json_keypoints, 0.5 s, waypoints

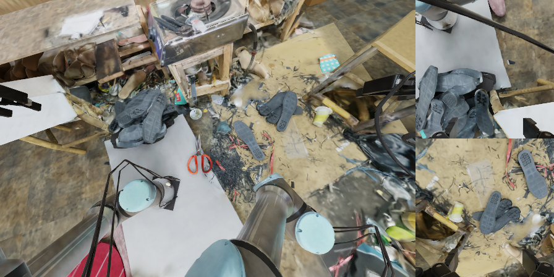R 371 -367 477, 47 0 -88, 0 100 0, 88. L 190 608 503, 17 6 -98, -34 94 0, 88. Camera 73 -4 802, 33 15 -93, 18 -98 -9
{"right": {"points": [314.7, -367.6, 582.5, 371.4, -420.9, 476.4, 371.1, -313.3, 476.8]}, "left": {"points": [170.6, 601.1, 621.1, 172.0, 658.5, 502.8, 209.0, 557.5, 503.1]}}

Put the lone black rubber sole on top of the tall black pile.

{"right": {"points": [391.1, -346.0, 452.2, 449.5, -389.0, 342.5, 429.5, -283.3, 343.1]}, "left": {"points": [169.9, 601.3, 622.1, 171.4, 658.7, 503.7, 208.6, 557.7, 504.2]}}
